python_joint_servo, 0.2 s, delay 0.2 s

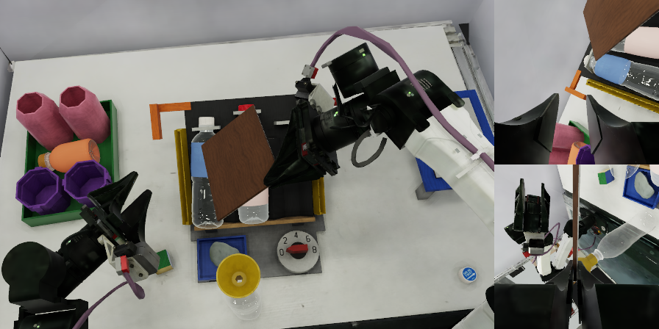R joints 27 100 99 -60 -48 51, 271 -11 287, -3 81 -59, -20 -58 -79, 5. L joints 1 45 22 25 51 52, 288 200 251, 66 -76 1, -44 -39 -81, 37. Camera 5 46 888, 43 -3 -90, -10 -99 -2
right.servo_j([0.466, 1.747, 1.734, -1.040, -0.841, 0.891])
right.gripper.move(0.005)
left.servo_j([0.022, 0.791, 0.379, 0.437, 0.885, 0.905])
left.gripper.move(0.037)

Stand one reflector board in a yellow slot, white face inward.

right.servo_j([0.533, 1.897, 1.785, -0.717, -1.080, 1.325])
right.gripper.move(0.000)
left.servo_j([0.000, 0.802, 0.357, 0.484, 0.872, 0.919])
left.gripper.move(0.038)
